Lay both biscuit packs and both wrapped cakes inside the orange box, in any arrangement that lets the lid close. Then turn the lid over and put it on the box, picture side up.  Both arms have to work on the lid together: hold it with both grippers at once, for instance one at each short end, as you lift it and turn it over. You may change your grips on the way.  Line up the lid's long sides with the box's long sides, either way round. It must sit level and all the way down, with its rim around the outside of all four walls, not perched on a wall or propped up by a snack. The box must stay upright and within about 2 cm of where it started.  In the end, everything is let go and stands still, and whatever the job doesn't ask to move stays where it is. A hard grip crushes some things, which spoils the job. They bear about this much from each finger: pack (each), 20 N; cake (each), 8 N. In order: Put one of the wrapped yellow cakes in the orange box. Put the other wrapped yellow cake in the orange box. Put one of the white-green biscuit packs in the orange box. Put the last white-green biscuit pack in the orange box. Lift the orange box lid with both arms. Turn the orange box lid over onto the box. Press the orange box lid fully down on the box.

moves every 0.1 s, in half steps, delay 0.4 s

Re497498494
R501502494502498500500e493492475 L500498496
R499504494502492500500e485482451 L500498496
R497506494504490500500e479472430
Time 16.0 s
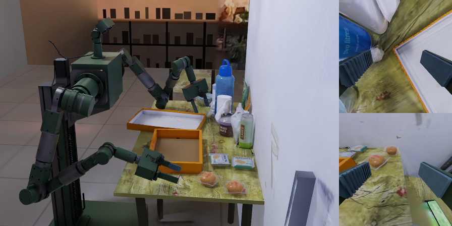C520 R507687593594532489488501401086e369708594 L545689789532594494428520433086e490683837

R493506493506488499500e475460410
R491506491508484501500e473444392
R489508491511484505500e476430380
R485506491513482507500e481414371
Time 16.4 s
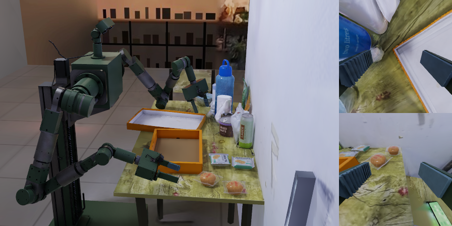C520 R507687593595532494493503400086e366704585 L545689789532594494428520433086e490683837

R483504492515482509500e484396369
R483502488517484512500e496378368
R483498488520484514500e509362370
R487492487520486516500e522350379
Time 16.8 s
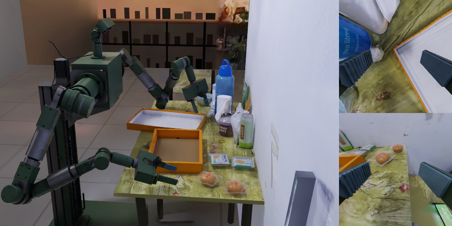C520 R504688593593534510506512401086e361690562 L545689789532594494428520433086e490683837

R491490489522488520500e539344393
R495486488522490522500e555336406
R503482490523496524500e567338425
R511480491521498524500e580340439
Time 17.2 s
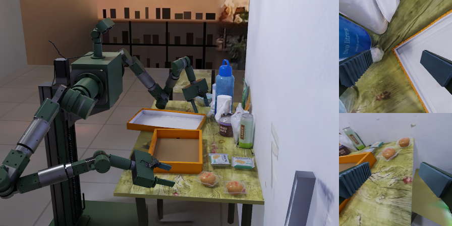C520 R500688593587541527515529405086e363663536 L545689789532594494428520433086e490683837

R517478494518500522500e590344457
R524478498518504522500e596356474
R526482503516504520500e597372488
R533478505514504517500e593388501
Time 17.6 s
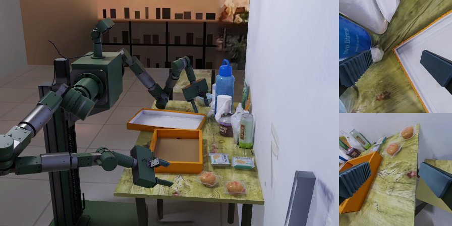C520 R499685592578549539513548413086e375630520 L545689789532594494428520433086e490683837

R533482507512504515500e587404507
R533486509509506513500e580420514
R529488509507506509500e566438515
R523490506505504506500e548456513
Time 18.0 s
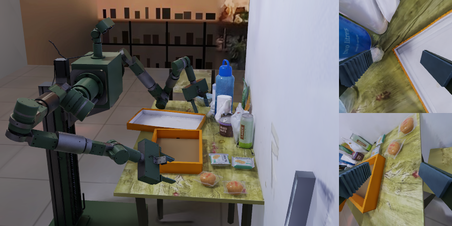C520 R503682593570556544502561420086e393603515 L545689789532594494428520433086e490683837

R516492502e527476509
R512494499e510490503
R510494497
R510494497
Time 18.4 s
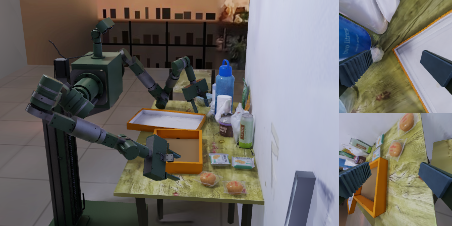C520 R507680595567559545494565424086e406590517 L545689789532594494428520433086e490683837

R508494497
R508494497
R508494497
R506496497
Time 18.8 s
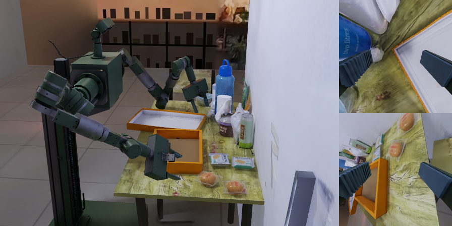C520 R508681595567559545493565425086e409588518 L545689789532594494428520433086e490683837

R504498500
R502498500
hold
hold
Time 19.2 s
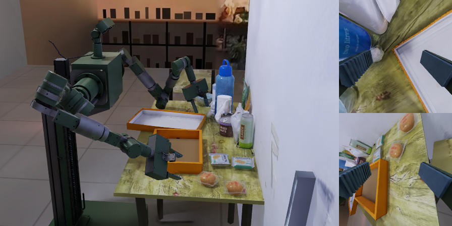C520 R509680595567559545493565425086e409588518 L545689789532594494428520433086e490683837

hold
hold
R513500505
R523500510
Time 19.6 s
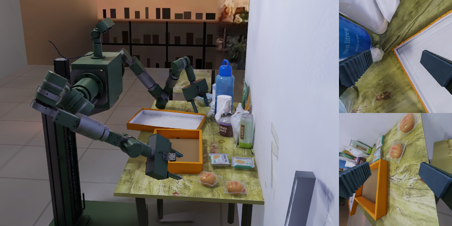C520 R509680595567559545493565425086e409588518 L545689789532594494428520433086e490683837

R542506520497502512500
R561510526494506523500e612456531
R563514528486506540500e643420562
R557518524484506556500
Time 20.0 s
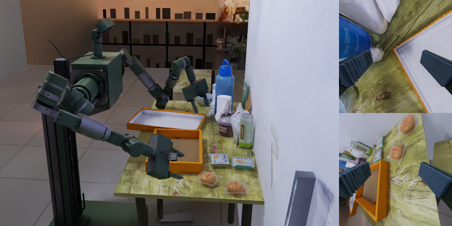C520 R511679596567558545493566425086e415586519 L545689789532594494428520433086e490683837

R553518529486510562500
R551520529486510562500
R544520522487508550500
R533524523490506539500
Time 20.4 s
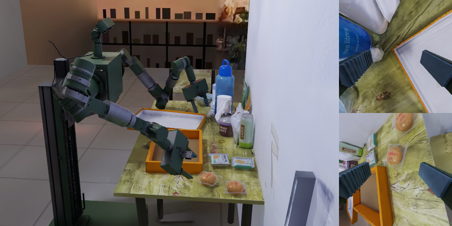C520 R525682600549579536471554421086e437579528 L545689789532594494428520433086e490683837

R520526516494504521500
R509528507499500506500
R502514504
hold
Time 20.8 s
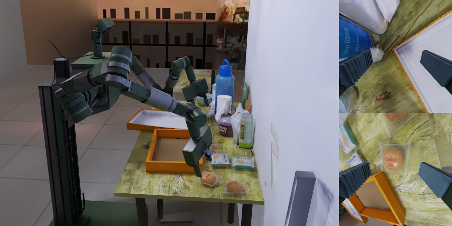C520 R534686603521594526450533420086e459575541 L545689789532594494428520433086e490683837

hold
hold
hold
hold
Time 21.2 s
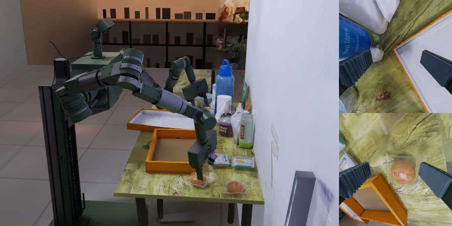C520 R535690605515596525448529420086e467577546 L545689789532594494428520433086e490683837

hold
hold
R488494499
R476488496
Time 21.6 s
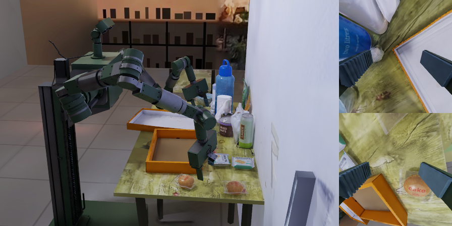C520 R535690605515596525448529420086e466577546 L545689789532594494428520433086e490683837

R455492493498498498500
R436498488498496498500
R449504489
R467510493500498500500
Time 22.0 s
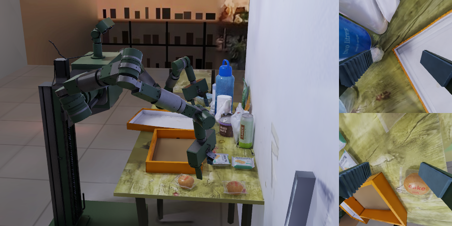C520 R533689605515596525448529419086e465576545 L545689789532594494428520433086e490683837

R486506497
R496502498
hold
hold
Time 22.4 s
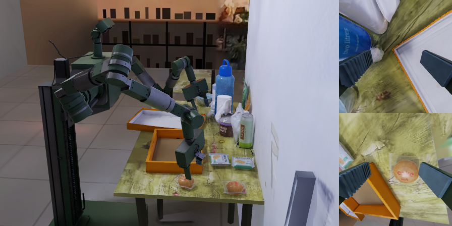C520 R522690603514596524450528418086e459574542 L545689789532594494428520433086e490683837

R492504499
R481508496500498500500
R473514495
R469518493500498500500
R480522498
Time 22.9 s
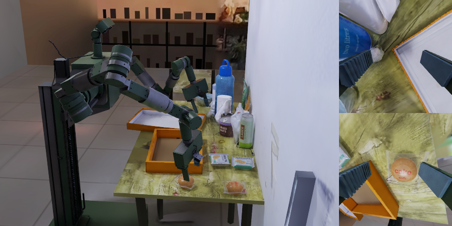C520 R521690603514596524451528418086e458574541 L545689789532594494428520433086e490683837

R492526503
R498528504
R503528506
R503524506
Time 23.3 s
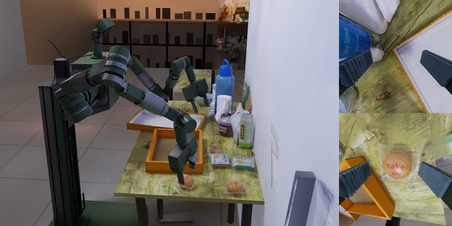C520 R516693602514596525452528417086e456574539 L545689789532594494428520433086e490683837

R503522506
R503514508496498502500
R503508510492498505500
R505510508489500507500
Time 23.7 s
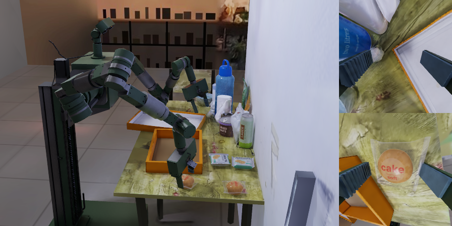C520 R515699603514596525452528417086e459576541 L545689789532594494428520433086e490683837

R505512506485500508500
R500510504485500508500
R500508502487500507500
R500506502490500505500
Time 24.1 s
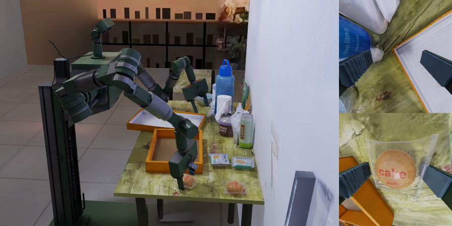C520 R516702605512597521452524416086e464576545 L545689789532594494428520433086e490683837

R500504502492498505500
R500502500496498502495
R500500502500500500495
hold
